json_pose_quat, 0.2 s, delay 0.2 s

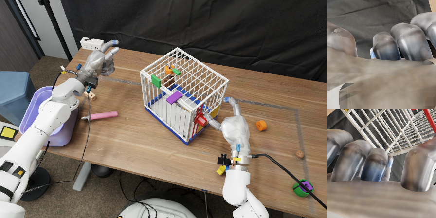R 543 -131 225, 60 79 -10, -80 60 -3, 79, tips -55 -126 219, -63 -225 219, -19 -163 137, 1 -168 131, 22 -172 125. L 712 287 295, 45 -88 17, 83 34 -44, 97, tips -54 113 213, -60 229 213, -11 152 137, 10 155 132, 31 158 127. Camera 35 -43 880, 58 12 -80, 21 -98 0
{"right": {"position": [0.543, -0.131, 0.225], "rotation": [0.604, -0.341, 0.660, 0.290], "gripper": 0.079, "thumb": [-0.055, -0.126, 0.219], "index": [-0.063, -0.225, 0.219], "middle": [-0.019, -0.163, 0.137], "ring": [0.001, -0.168, 0.131], "little": [0.022, -0.172, 0.125]}, "left": {"position": [0.712, 0.287, 0.295], "rotation": [0.545, 0.202, 0.611, -0.537], "gripper": 0.097, "thumb": [-0.054, 0.113, 0.213], "index": [-0.060, 0.229, 0.213], "middle": [-0.011, 0.152, 0.137], "ring": [0.010, 0.155, 0.132], "little": [0.031, 0.158, 0.127]}}

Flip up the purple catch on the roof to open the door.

{"right": {"position": [0.501, -0.090, 0.249], "rotation": [0.604, -0.400, 0.671, 0.156], "gripper": 0.062, "thumb": [-0.053, -0.133, 0.220], "index": [-0.060, -0.218, 0.221]}, "left": {"position": [0.712, 0.286, 0.296], "rotation": [0.544, 0.203, 0.611, -0.538]}}
